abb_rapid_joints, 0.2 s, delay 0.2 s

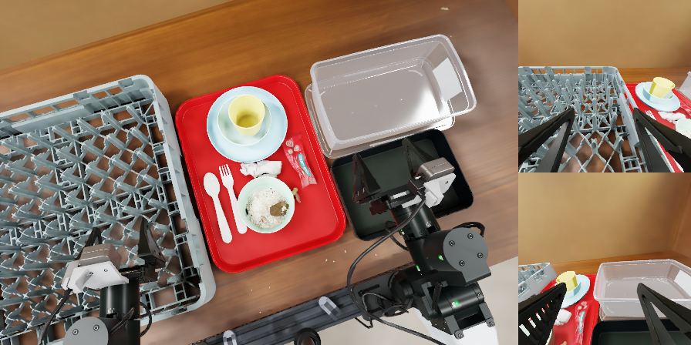R joints -1 1 1 -1 0 8, 243 -249 208, 100 1 -3, 1 -99 -15, 94. L joints -5 29 3 13 1 0, 269 211 175, 97 -16 -21, -15 -99 6, 81. Camera 161 -5 751, 21 -7 -97, -33 -95 -1
T_ROB_R: MoveAbsJ [-0.8,0.6,0.7,-1.5,-0.2,8.0], vmax, fine, tool0;
T_ROB_R: g_MoveTo 94.0;
T_ROB_L: MoveAbsJ [-5.4,29.3,3.3,13.3,1.2,-0.3], vmax, fine, tool0;
T_ROB_L: g_MoveTo 81.0;

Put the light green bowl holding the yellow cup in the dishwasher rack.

T_ROB_L: MoveAbsJ [-10.6,58.0,19.0,18.6,2.9,-1.3], vmax, fine, tool0;
T_ROB_L: g_MoveTo 69.2;
